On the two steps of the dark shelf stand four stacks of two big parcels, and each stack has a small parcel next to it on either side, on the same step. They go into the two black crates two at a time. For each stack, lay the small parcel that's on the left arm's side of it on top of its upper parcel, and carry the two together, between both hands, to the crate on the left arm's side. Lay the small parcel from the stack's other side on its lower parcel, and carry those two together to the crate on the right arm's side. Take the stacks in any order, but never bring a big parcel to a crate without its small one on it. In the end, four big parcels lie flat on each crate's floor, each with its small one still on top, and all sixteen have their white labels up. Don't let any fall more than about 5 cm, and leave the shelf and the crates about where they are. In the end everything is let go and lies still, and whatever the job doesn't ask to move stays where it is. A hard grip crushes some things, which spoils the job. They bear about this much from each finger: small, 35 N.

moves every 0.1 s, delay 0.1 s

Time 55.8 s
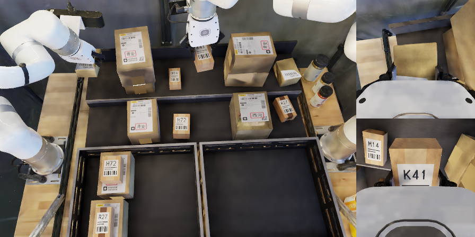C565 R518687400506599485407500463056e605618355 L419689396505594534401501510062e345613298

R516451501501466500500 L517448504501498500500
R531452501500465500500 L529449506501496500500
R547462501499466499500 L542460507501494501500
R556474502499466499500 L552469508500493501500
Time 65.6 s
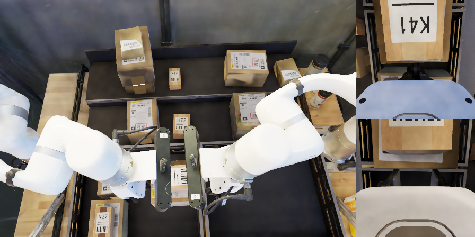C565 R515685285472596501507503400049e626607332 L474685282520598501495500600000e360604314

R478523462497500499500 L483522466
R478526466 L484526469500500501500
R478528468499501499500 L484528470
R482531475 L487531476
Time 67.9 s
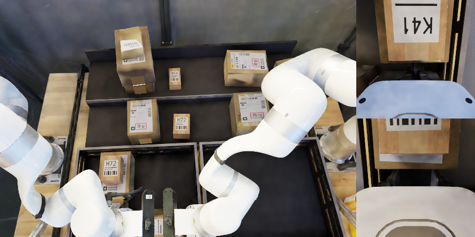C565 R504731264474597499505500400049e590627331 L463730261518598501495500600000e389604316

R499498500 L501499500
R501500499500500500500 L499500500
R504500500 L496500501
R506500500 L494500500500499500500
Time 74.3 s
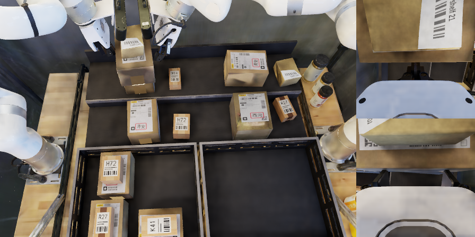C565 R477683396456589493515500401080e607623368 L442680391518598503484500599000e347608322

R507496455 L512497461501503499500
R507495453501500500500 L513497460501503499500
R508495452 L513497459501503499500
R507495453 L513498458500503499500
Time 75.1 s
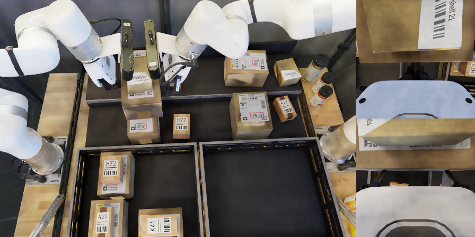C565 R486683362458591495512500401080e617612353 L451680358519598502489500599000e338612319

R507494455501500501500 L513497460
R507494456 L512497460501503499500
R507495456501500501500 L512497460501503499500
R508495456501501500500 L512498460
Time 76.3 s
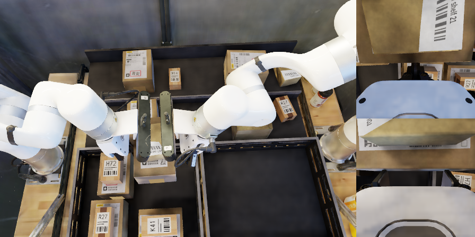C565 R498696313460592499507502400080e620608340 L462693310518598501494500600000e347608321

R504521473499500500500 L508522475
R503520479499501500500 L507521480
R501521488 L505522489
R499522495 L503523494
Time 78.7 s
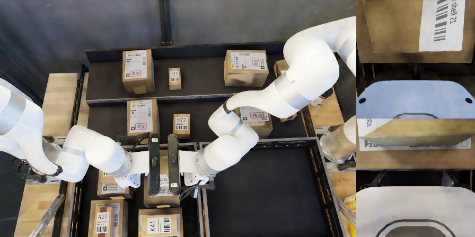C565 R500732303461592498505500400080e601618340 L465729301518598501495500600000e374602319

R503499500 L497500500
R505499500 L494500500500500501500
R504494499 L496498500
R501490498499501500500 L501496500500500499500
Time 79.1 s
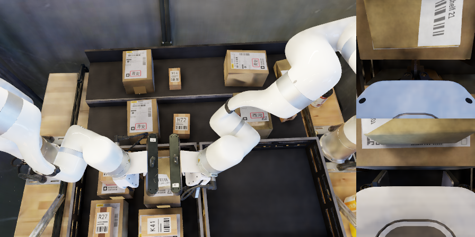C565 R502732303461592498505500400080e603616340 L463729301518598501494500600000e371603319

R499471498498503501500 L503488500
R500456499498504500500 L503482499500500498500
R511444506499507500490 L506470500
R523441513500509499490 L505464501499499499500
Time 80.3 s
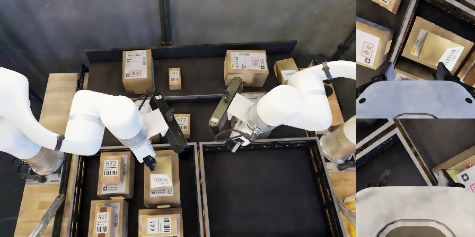C565 R547703333481598511445499416070e658607320 L476700318506600503447500585081e370603320

R556498540497522496500 L524503532495475505500
R555498540496522497500 L524505533496475505500
R557499540496522497500 L524512532495475505500
R557499540495522497500 L524518532494475504500
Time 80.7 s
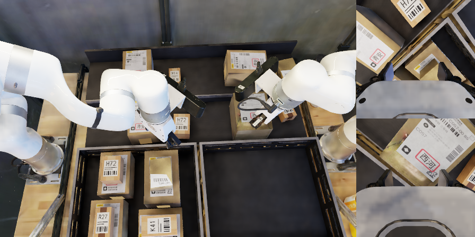C565 R571703349492599510422500438070e673614311 L486702331498600497419501558081e385603324

R557504537494522497500 L522526532494474504500
R559511535494522496500 L522531532494474504500
R550526527494518497500 L520532528495477503500
R539539519495516498500 L518531525495478502500
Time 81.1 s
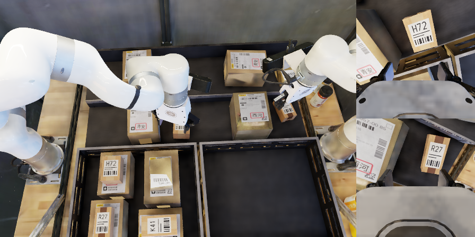C565 R593708364499600503407500463070e678620303 L495714344497599487403500523081e399607329

R525543509496511497500 L514524518496483501500
R510540503497507498500 L509519514497487501500
R503527501499503500500 L506510507499492500500
R501515501 L503505505500496500500
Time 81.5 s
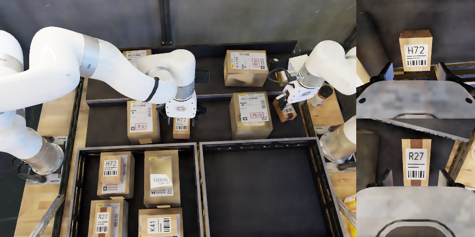C565 R599723367501600500403501474070e673617303 L499721349499598482400500503081e407610333

R499505501 L501501502
R501502499
hold
hold
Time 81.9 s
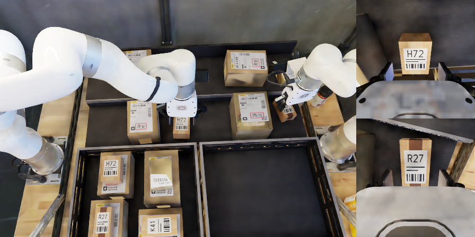C565 R599724367500600500403500474070e671616304 L500722349499598482400500502081e408611333

R501504499 L499505500
R502507498499501499500 L498510499
R502512498 L497518499
R501516499 L498522499499500501500
R502516498 L498521499
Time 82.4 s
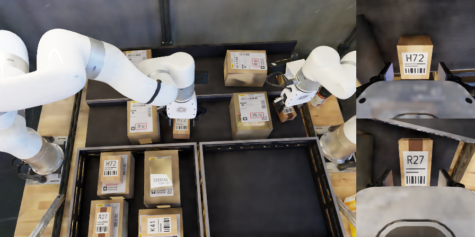C565 R599729367501600500403501475070e669614306 L500727349500598482400500502081e410612334

R502514499500500500500 L499518500
R500508500 L500512500
R500505500 L499507500
R499501501500500500472 L500502500500501500472
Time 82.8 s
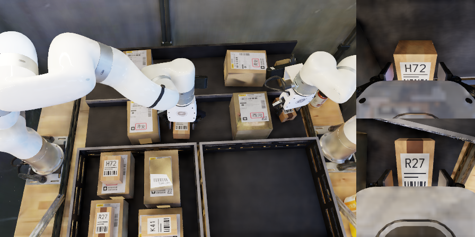C565 R599732367500600500403500475070e667612308 L500732350499598482400500502081e412614335

R500500500500500500472 L500500500501500500472
R500499500501500501480 L500500500501500500480
R500499500500500500494 L500500499500501500494
R500500500500500500494 L500500500500500500494
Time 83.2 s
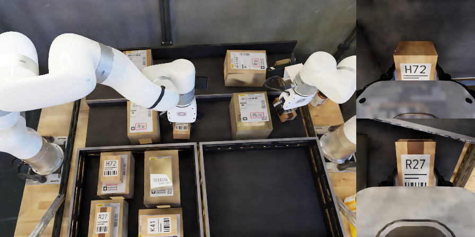C565 R599732367500600500403500475048e666612309 L500733350499598482400500502060e413614335

R500500501500500500494 L500500500500500500494
R500500500500500500504 L500500500500500500504
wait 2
R498495502501500501500 L501497500
R495490504502500502500 L502494501500500499500
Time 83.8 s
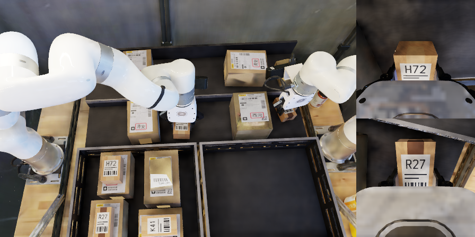C565 R599732367500600500403500475048e668613307 L499732349499598482400499502060e412613335

R494474505502500502500 L503481502
R496460504502499502500 L502471502
R494450505502489503500 L500460502501499498500
R497448503501479501500 L495456502
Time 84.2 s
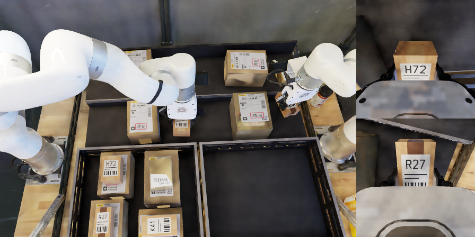C565 R598718368499600501406500467048e674618303 L499722350500598482400500501060e407610333

R493448500501472501500 L481454502500498499500
R490450497500467500500 L469454504500496499500
R476465491499465499500 L456462504500495500500
R462479488498464499500 L449470503500496500500
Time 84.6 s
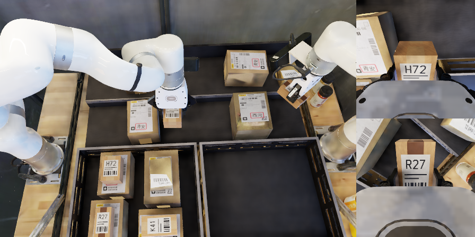C565 R593699366500600501432500426048e679619306 L487705351500598482400500497060e392605329

R454496484498464498500 L448489503500496500500
R447507484499465499500 L451505503500496501500
R452520485499466499500 L461519501499496501500
R457528488499469499500 L474523501500497500500
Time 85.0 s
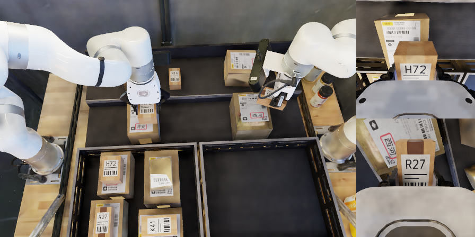C565 R573701360500600500480500402048e669610319 L468705352501598482400500492060e377602324

R473522493500480499500 L485517501
R485514497500489500500 L495509500500499500500
R493505500500495501500 L500503501
R499502499 L499502500
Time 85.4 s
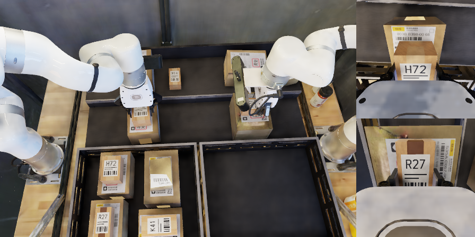C565 R565707358500600500502500400048e660606326 L465710352501598482400500490060e374602323

hold
hold
R500500500500500500522 L500500501500500500522
R500500500500500500522 L501499501500500500522
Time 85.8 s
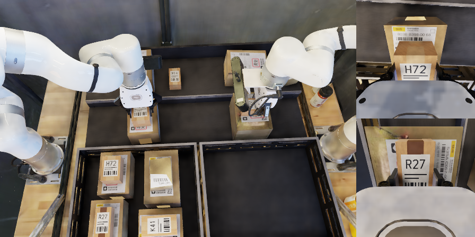C565 R565707358500600500501500400052e660606326 L465710352502598482401500490064e374602323

R501500500500500500517 L502494501500500499517
R501500500500500500505 L502488501
R502500500 L501478501502502499500
R504500500 L501471501502503500500
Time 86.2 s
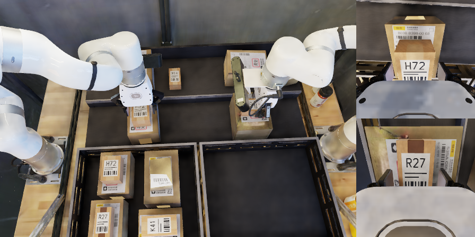C565 R565707358500600500502500400069e661606325 L465705352501598483400500491081e373602323

R507500500500500502500 L503479500505511500500
R509500500 L504490500508519500500
R513500501500501502500 L518498498509525500500
R514500501500501503500 L533500501511530498500
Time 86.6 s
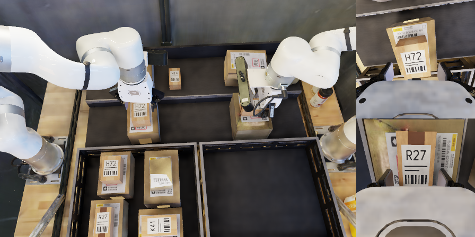C565 R568707358497600500502500400069e665608323 L468700353498600493401499517081e374603322

R516500501500501503500 L549502502512532497500
R518500501500500503500 L559501502511533495500
R519500501 L564502502509533493500
R519499500500501503500 L564503503509531492500
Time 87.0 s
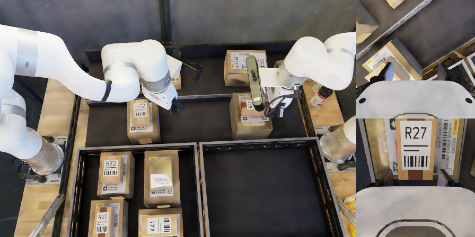C565 R575707358494600500502500400069e674612320 L491700355508599509422500563081e386604326

R518500500500501503500 L564503504508531491500
R516500501500500503500 L564503502505531490500
R513502501500500502460 L565508503504531489500
R511504500500501502460 L566513503503531488500
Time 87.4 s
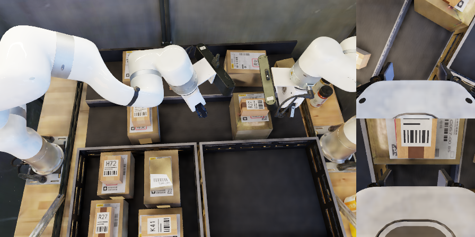C565 R582707358490599500502500400059e682617316 L520700356530595511462502593081e401608330

R508505500500500502460 L556523502502526490500
R506505500500500501460 L549530501502522492500
R503503500500500501472 L531524498501515495500
R501502501500500501487 L517514498501508497500
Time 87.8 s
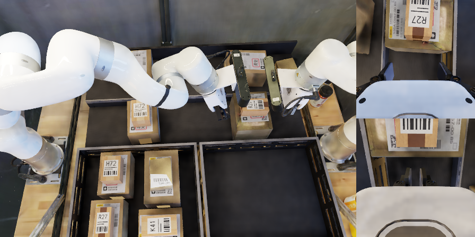C565 R584709358488599500502500400000e686619314 L539710358543590502495501600081e414615336

L508504498501504498500
L502502499
hold
hold
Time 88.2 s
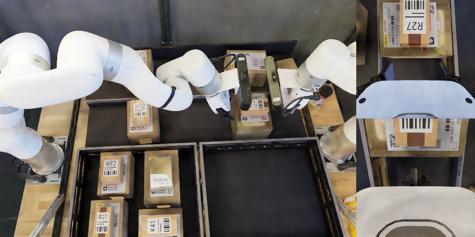C565 R584709358487599500502500400000e686620314 L541710358545589501498500600081e417617338

hold
R501505499 L499506499
R503509499499500499500 L499512499499500501500
R503516499 L498521498
R500519499 L500525499
R500518498 L501523500
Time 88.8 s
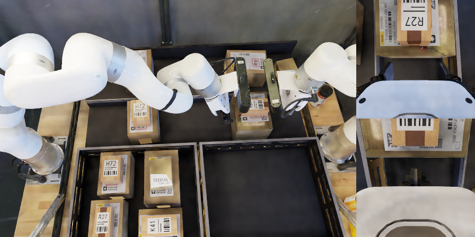C565 R584715358487599500501500400000e684618315 L542717357545589500498501600081e419619339

R498515499 L503520500
R495510500 L506511501501500500500
R495505500 L506505500
R494501500501500500500 L506501501
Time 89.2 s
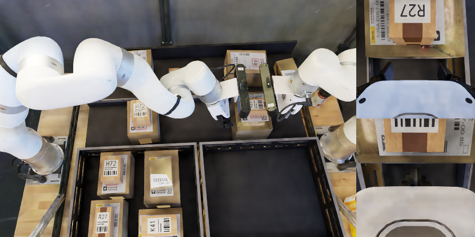C565 R583719358488599499501499400000e680615317 L543722357544590501499500600081e423622340

R494500499 L505500501
R495497500501499501500 L505497500500500499500
R494494501 L505494499
R494491501 L505489499500500498500
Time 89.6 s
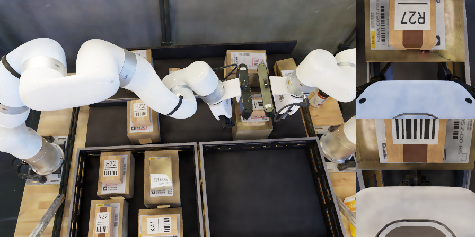C565 R581718358488599500502501400000e679614317 L544722357544590501498500600081e423623339

R494487501501500502500 L505485499
R495486501 L505484499
R496488501 L505485499
R496492501 L505489500
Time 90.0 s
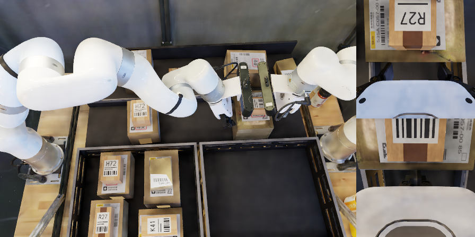C565 R581715358487599501502501400000e680615317 L544719357544590501498500600081e423622339

R496494501 L505491500
R496496501 L504492500
R496496502 L504493500
R496496501 L505493500
R496496501 L505493499
R496496501 L505494499
R496496501 L505494499
R495494502 L505491500
R493491502 L506488500
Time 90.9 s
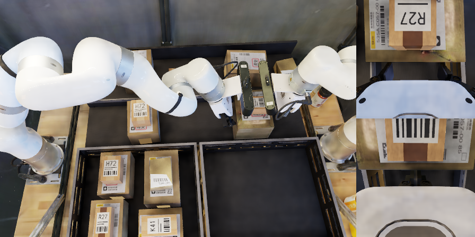C565 R581715358487599501502501400000e681616316 L544719357544590500498500600082e422621339

R493482502 L507478500
R493474503501500503500 L507470500501500497500
R493467503501500503500 L507463500501500496500
R493464502501500503500 L507460500501500497500
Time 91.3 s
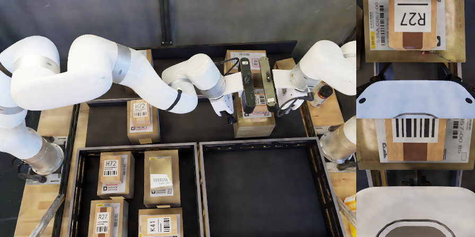C565 R581707358488599500502500400000e683617315 L544712357544590501498500600082e420619338

R494465500501499503500 L507461498
R495467498 L507463496
R498475490 L509471488
R501482482 L511478480501502498500
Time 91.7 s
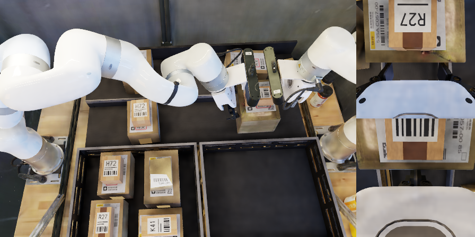C565 R582697357487599500502500400000e687621313 L545702355544590501497500600082e417617336

R504489472501498502500 L514486471501502497500
R507494466 L517489464500501496500
R508496461 L518492460500501496500
R509496461 L519491459501500496500
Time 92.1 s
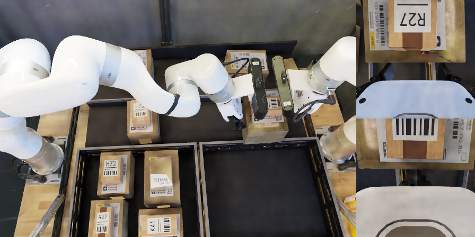C565 R586695343487599499502500400000e696629312 L549700342546589501499500600082e419617332

R510496460501498502500 L519491459501500496500
R510496460501497502500 L520491460500500495500
R511497460501498502500 L520491460500500495500
R511497461 L519491461500500496500
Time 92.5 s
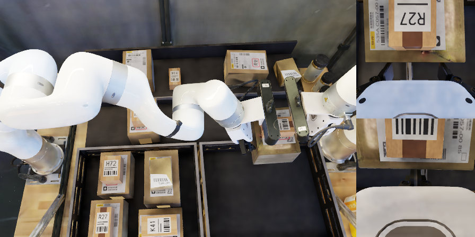C565 R592695325487599499503499400000e705639315 L555700324548588502498499600082e423620326

R511498461501498501500 L520490461500500496500
R511498460 L520491461500500495500
R511498460 L520491462500500495500
R511498461 L519491462500500496500
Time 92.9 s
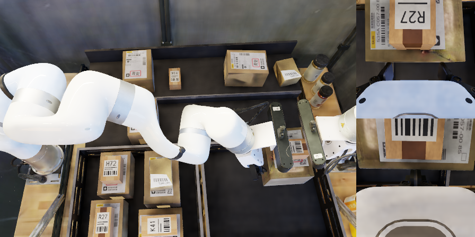C565 R598695308488599498504499400000e710645320 L561700307551586502497500600082e427624319

R511498461 L519491462500499496500
R511498460501498501500 L520491461500499495500
R512499461 L520491462500500495500
R512499461 L519492463500500496500
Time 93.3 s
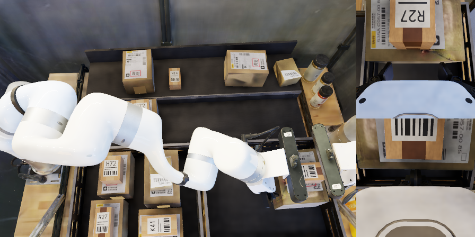C565 R603695291488599498505499400000e711647323 L568700289554584502496500600083e432630312

R512502463502499500500 L518495465500499497500
R512506466 L517499468500499497500
R509519475 L513513477
R506529482501500500500 L510525485
